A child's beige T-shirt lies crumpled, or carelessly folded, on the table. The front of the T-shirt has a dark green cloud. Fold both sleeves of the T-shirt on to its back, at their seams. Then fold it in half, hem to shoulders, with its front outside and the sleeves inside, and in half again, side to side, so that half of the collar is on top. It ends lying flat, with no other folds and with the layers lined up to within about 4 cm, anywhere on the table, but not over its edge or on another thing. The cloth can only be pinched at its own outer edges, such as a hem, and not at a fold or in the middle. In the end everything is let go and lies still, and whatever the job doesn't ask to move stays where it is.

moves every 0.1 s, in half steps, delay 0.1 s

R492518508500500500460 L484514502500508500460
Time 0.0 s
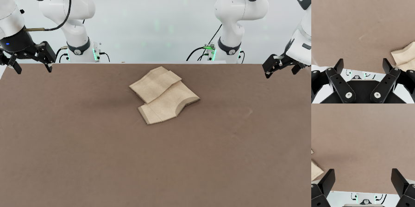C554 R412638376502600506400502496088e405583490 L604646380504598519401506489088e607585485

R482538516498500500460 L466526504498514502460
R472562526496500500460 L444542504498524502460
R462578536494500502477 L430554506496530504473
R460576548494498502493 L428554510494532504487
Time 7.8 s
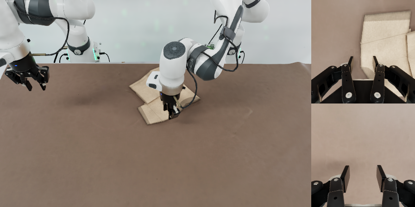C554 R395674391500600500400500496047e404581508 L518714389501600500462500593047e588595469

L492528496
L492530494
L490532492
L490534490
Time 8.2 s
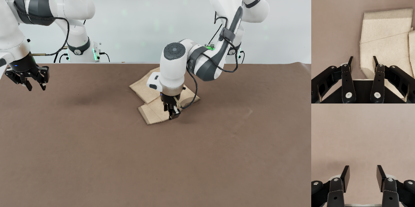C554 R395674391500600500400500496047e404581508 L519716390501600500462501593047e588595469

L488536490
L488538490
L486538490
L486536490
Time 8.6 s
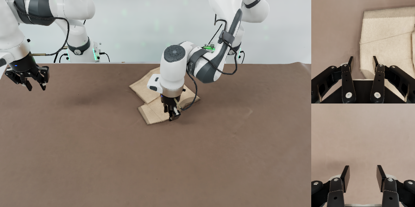C554 R395674391500600500400500496047e404581508 L519719390501600500462501593047e587596468

L486536490
L488536490
L488536490
L488538490
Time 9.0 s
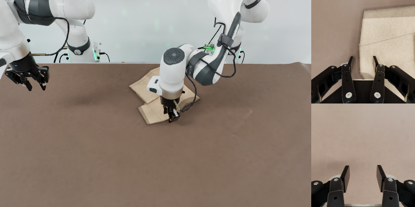C554 R395674391500600500400500496047e404581508 L519721390501600500463501593047e587597467

L488544490
L500500500500500500500
hold
hold
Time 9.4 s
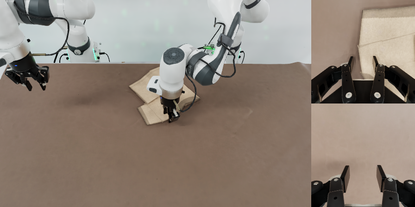C554 R395674391500600500400500496047e404581508 L518721389501600499463501593047e587597467

hold
L498492498
L496482496
L496482496
L496484496
L496488498502500500460
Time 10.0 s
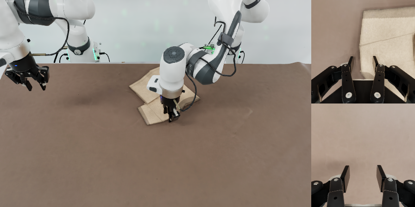C554 R395674391500600500400500496047e404581508 L518720389501600499463502593047e587596468

L496494498502500500460
L496496498502500500460
L496498498502500500468
L494498498502500500483
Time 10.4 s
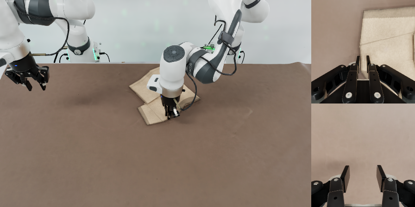C554 R395674391500600500400500496047e404581508 L519719389502600499463502593015e587596468

L494498498502500500489
L494498498502500502489
L494500498502500502489
L496504498
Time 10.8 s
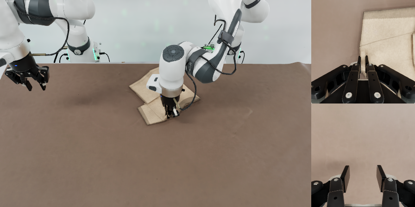C554 R395674391500600500400500496047e404581508 L518718389502600499463502593012e587596468

L498504498
L498506498
L498506498
L498506500
L496504500
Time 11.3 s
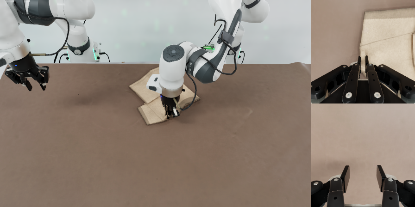C554 R395674391500600500400500496047e404581508 L519718389502600499462502593012e587596468

L496504500
L496502500
hold
hold
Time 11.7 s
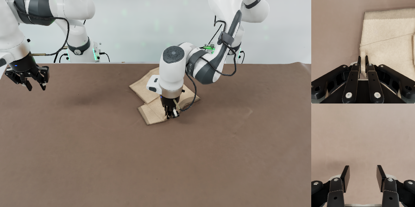C554 R395674391500600500400500496047e404581508 L518719389502600500462501593012e587596467

hold
hold
hold
L496478504
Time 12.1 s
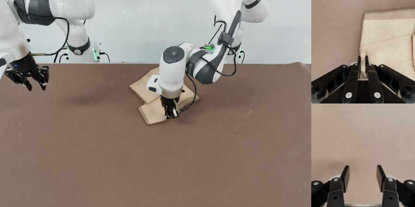C554 R395674391500600500400500496047e404581508 L518719389501600500462501593012e587596467

L492456508502500504490
L484416514504498508490
L484382522506496510490
L484352528506496512490
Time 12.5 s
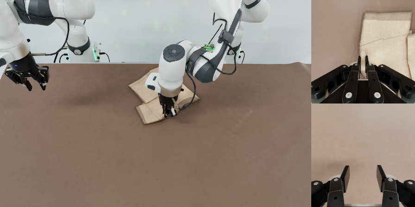C554 R395674391500600500400500496047e404581508 L515714389497600502462497592012e588596469

L484338534506496512490
L482334536506494514490
L478338538506492516490
L476344536508490518490
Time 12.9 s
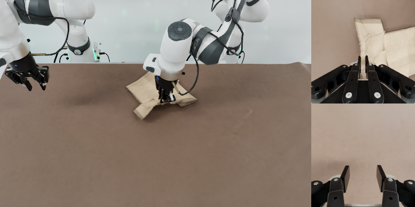C554 R395674391500600500400500496047e404581508 L509691393488599506460489591012e591591476

L474350536510490520490
L470352536510488520490
L468352534510488522490
L466352536510486522490
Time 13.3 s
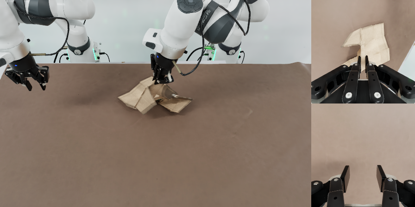C554 R395674391500600500400500496047e404581508 L503669397476596511458479588012e593588483

L464352538512486522490
L460356542512484522490
L456358544512482522490
L452360548510480520490
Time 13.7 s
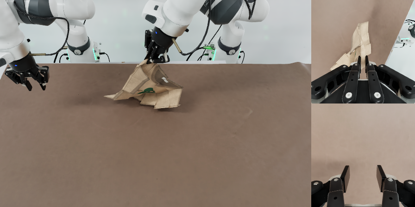C554 R395674391500600500400500496047e404581508 L495647402462591515458468585012e594586487

L448362552510480520490
L444366556508478520490
L440368560508478520490
L436374564508478520490
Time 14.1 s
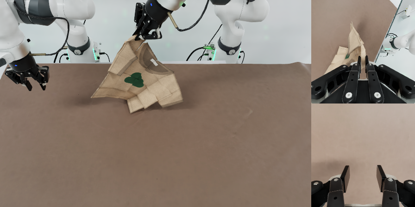C554 R395674391500600500400500496047e404581508 L486626408449585516456459580012e595585490

L430376566508478520490
L424380568506478520490
L420382566506476520490
L416386568504476520490
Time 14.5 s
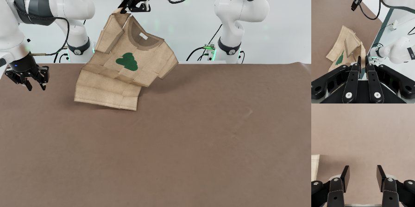C554 R395674391500600500400500496047e404581508 L474608418439578514456451575012e594585494

L414388568504476520490
L416396566504476520490
L418404564504478518490
L434424552502480514490
